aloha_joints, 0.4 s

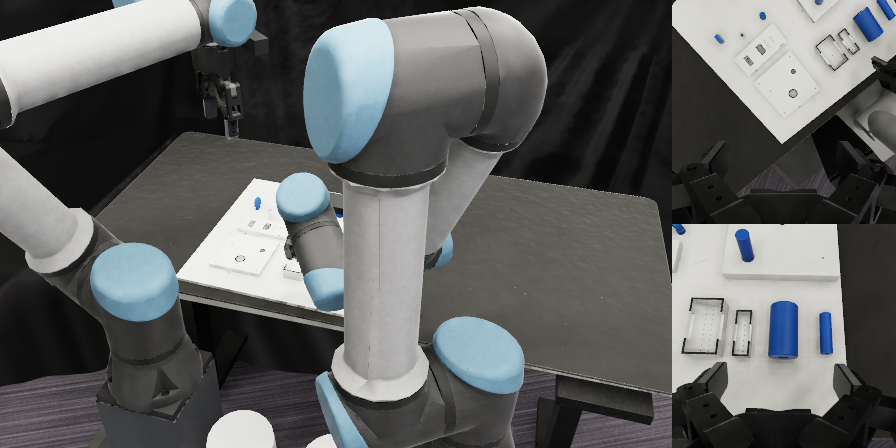R joints -142 -88 151 -178 -108 34, 267 33 74, 50 1 -86, 0 -100 -1, 85. L joints -203 -116 116 -89 -90 18, 328 256 304, -2 1 -100, -66 -75 0, 85. Camera -619 -251 840, 78 24 -58, 30 -95 0
[-3.547, -2.033, 2.025, -1.547, -1.565, 0.312, 1.00, -2.483, -1.528, 2.630, -3.105, -1.882, 0.595, 1.00]

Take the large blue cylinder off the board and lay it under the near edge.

[-3.547, -2.033, 2.025, -1.547, -1.565, 0.312, 1.00, -2.507, -1.451, 2.622, -3.175, -1.877, 0.585, 0.54]
